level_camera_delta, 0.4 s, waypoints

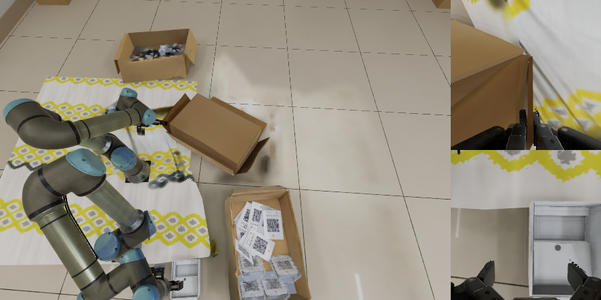R -252 1089 -136, 0 100 0, 100 0 7, 88. L -379 1102 712, 61 72 32, -78 50 37, 8. Camera 1218, 0 90 43, 100 0 0

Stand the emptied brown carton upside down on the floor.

R500500500 L500502499500500500492
